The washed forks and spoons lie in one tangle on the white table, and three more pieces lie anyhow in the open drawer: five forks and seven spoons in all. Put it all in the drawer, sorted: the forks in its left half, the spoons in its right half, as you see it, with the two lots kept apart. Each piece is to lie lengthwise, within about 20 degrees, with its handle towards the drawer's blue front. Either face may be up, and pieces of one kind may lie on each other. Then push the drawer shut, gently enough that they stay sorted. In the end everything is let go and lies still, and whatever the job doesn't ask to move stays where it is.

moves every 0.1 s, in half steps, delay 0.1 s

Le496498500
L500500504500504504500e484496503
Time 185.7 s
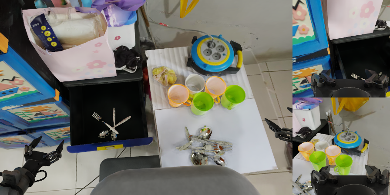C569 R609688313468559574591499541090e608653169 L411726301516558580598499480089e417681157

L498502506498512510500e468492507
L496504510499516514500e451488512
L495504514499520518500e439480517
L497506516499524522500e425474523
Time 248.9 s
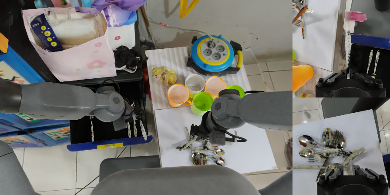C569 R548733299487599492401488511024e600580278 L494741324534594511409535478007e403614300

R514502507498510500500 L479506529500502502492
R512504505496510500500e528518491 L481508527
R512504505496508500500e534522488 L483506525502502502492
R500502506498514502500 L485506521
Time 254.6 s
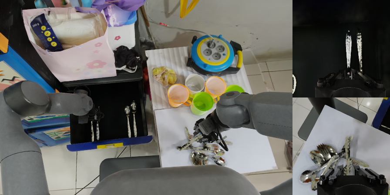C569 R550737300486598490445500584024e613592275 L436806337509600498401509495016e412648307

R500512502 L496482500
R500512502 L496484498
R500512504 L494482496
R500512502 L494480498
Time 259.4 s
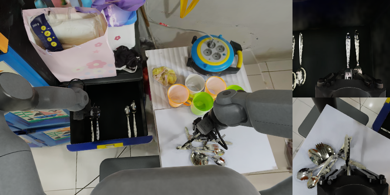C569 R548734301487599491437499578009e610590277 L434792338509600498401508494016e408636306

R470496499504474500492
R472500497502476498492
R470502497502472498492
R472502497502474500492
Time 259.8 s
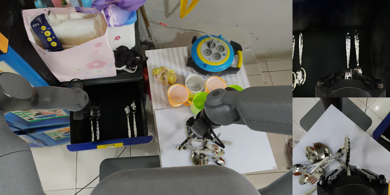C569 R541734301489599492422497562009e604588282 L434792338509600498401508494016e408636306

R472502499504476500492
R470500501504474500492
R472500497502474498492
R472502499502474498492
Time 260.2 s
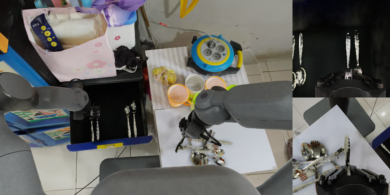C569 R537734302491599493413496550009e599587286 L434792338509600498401508494016e408636306

R470502501502472498492
R474502501502476500492
R474502501502476500492
R470500499502474498492
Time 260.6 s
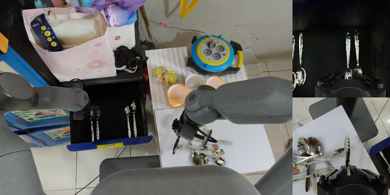C569 R532734302493599493406496533009e592586291 L434792338509600498401508494016e408636306

R470500501504474498492
R484500499504438502492
R494500498504404506492
R492502506504442502492
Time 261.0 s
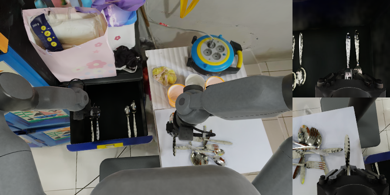C569 R528734302495600493401494487009e587585294 L434792338509600498401508494016e408636306

R484502509502488498492
R478502507
R480500509
R484500507500500498492
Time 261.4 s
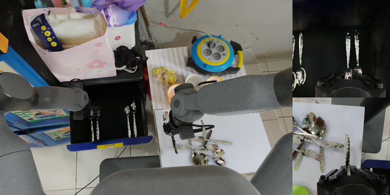C569 R525735304496600494402495482009e583585296 L434792338509600498401508494016e408636306

R484500507
R484502505502500498492
R486502505
R488500503500498498492
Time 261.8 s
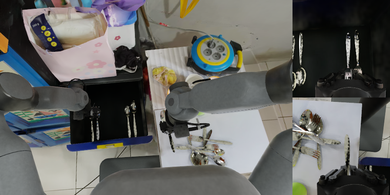C569 R522735305497600494402497482009e580585297 L434792338509600498401508494016e408636306

R490500504
R488500503
R488500503500500498492
R488500503
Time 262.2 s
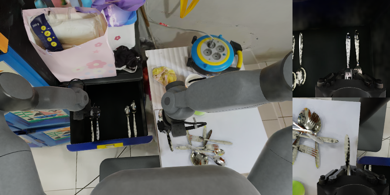C569 R520735306499600494402498481009e577585299 L434792338509600498401508494016e408636306

R488502505
R490502502500500498492
R490500502
R488500505e498510508
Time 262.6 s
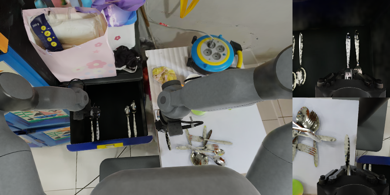C569 R519735307500600495402499481009e575586300 L434792338509600498401508494016e408636306

R488500505500500498492e502514510
R488500501
R492500498
hold
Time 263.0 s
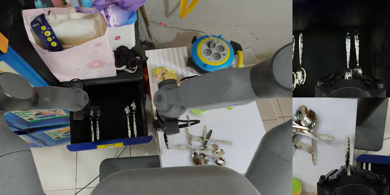C569 R517735308501600495402500481009e575587301 L434792338509600498401508494016e407635306

hold
hold
L536468492504498494515
L571438485507494488515
L595422482507494486510
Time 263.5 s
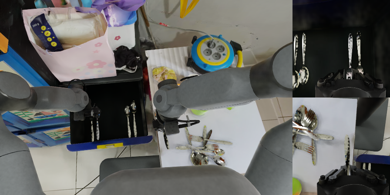C569 R517735308501600495402500481009e575587301 L440786337512599502401512492028e406631305

L595422476505496486500
L593422476505496486500
L591422474507494486500
L591424468505496486500
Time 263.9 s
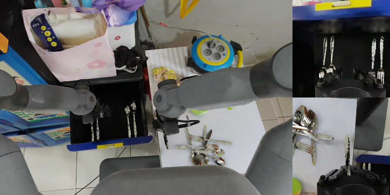C569 R517735308501600495402500481009e575587301 L461769332523597508404524488030e404620302

L588424462503496486500
L586424456503496488500
L584426448503498488500
L581428440501498488500
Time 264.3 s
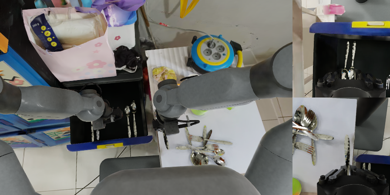C569 R517735308501600495402500481009e575587301 L476755325530595512406531485030e402614300

L577430436499498488500
L577430434499500488500
L575430435501500488500
L577430432501500488500
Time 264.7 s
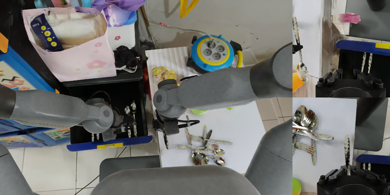C569 R517735308501600495402500481009e575587301 L493740312538591513410540482030e402609299

L577430430499500488500
L577430432499500488500
L575430435502500490500
L544458458502502494500
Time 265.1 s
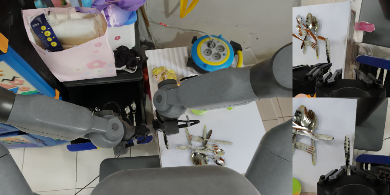C569 R517735308501600495402500481009e575587301 L506728301544589514414546480030e404607299

L515486481
hold
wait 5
L527508487
L547514478
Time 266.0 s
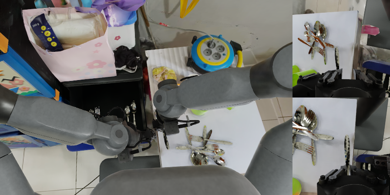C569 R517735308501600495402500481009e575587301 L509727298545588515414547481030e408607301

L553514474
L541510484
L524506491
L516512499
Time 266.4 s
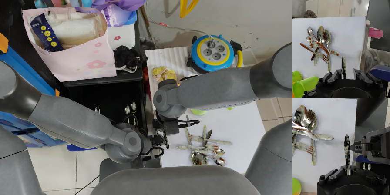C569 R517735308501600495402500481009e575587301 L517729294545588514414547482030e416612306

L516518503e509530512
L516518503e507534512
L514514503
L512510503
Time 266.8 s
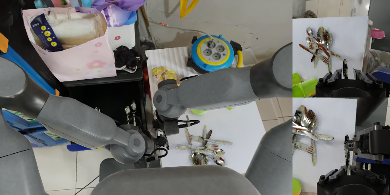C569 R517735308501600495402500481009e575587301 L520732294545588514414547482030e418617308

L510508504
L508508504e498524504
L508508504e494528504
L508510504
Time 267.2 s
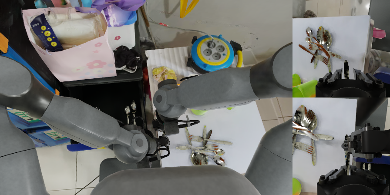C569 R517735308501600495402500481009e575587301 L521734294545588514414547482030e419619309

L506506504
L504502502
hold
hold
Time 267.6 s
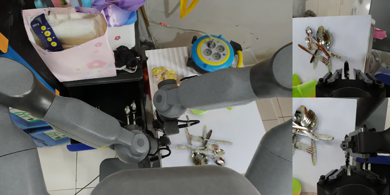C569 R517735308501600495402500481009e575587301 L522735295545588514414547482030e419621309

hold
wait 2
L500500502500500500469
L500500500500500500469
L500500500500500500480
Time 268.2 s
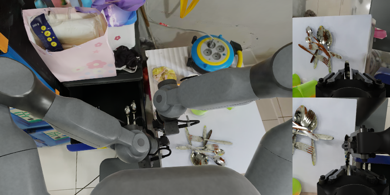C569 R517735308501600495402500481009e575587301 L522735295546588514414548482013e419621309

L498502500498500500487
L498502500498500500487
L498502500500500500487
hold
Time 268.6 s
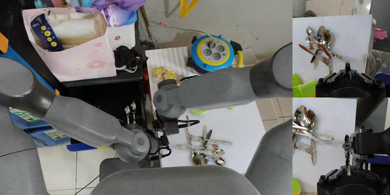C569 R517735308501600495402500481009e575587301 L523735295546588514414548482013e419621309

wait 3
R500500500500500500516
R500500500500500500516
R500500500500500500513
hold
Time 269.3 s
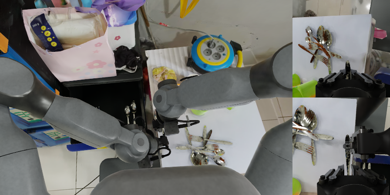C569 R517735308501600495402500481023e575587301 L522735295546588514414547482013e419621309

hold
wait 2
R500488502
R500476502
R498470504
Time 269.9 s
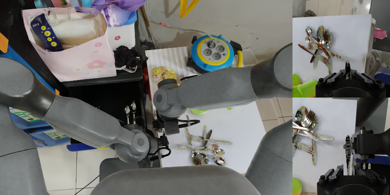C569 R518732307501600494402500481024e575586299 L522735295546588514414547482013e419622309

R496468504
R496476504 Le488520501
R508488502502494500500 L494498498e480522497
R522498497500486500500 L488500497
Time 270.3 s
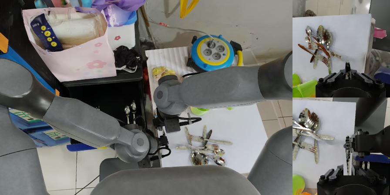C569 R519729308502600495403500478024e578584297 L521735295546588514414548482013e417623309

R528502497500484500500e532506493 L486500497
R528502497500486500500 L484502495
R522502495500490502500 L486500497
R522502495500490502500 L484500499e480508493
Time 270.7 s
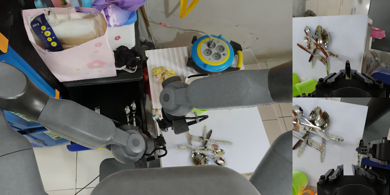C569 R523729307502600495405500469024e582584295 L519735294546588514414547481013e413624308

R528502495498486500500 L484500499e478510493
R528502497498484500500 L484502497
R528502497500486500500 L484502497
R522502497500490500500 L486502499
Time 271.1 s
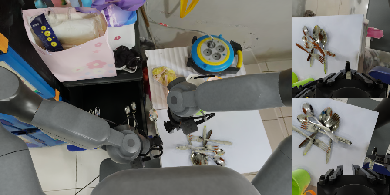C569 R530730306503600495410500457024e588585293 L515735295546588514414548481013e409624306

R522502495500488500500 L486500501500500502490
R526502497500486500500 L484502503
R528502495498486500500e513494485 L484504505
R528502497498486502500e509490484 L484504505
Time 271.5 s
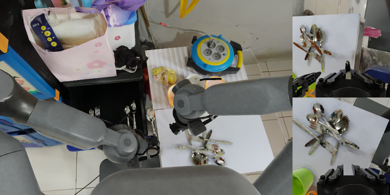C569 R534730305503600494414500449024e591586291 L512735295545588514414547481013e407623305

R526502499500488500500 L486502505500502502490
R526502497500488500500 L486504507
R526502495500486500500 L486504509e486504495
R526502495500486500500e499484486 L485506513500500502490e486504493
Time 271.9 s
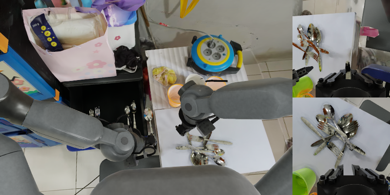C569 R540731304504600494421500439024e593584288 L509736296544589513413546482013e405622304

R526502495498486500500e487474487 L486506511498500504490
R528500499500488498500 L488504511
R528502499500488500500 L489504513
R526502495498486500500e487478487 L487508513
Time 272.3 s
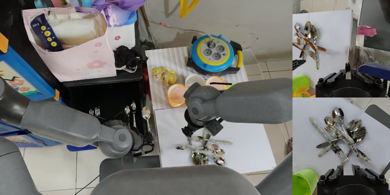C569 R545731303504600494428499431024e593582286 L507737298543590513412544482013e403622303

R528502495498486500500e473468489 L487508515500500504490
R536500498500484496500 L487506515
R526502497500488498500 L491504514
R522502495500488500500e480478491 L489506513
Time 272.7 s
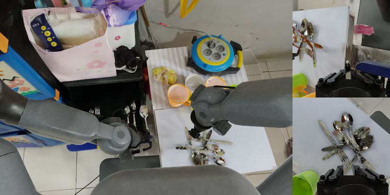C569 R550732302505600494436499423024e591578284 L505738300541590512411543482013e402622302

R526502495500486502500e468470491 L489506515500500502490
R538500498500484498500 L487506517
R534502496498486498500 L487506517500500504490
R524502497498488500500e466478498 L489506513
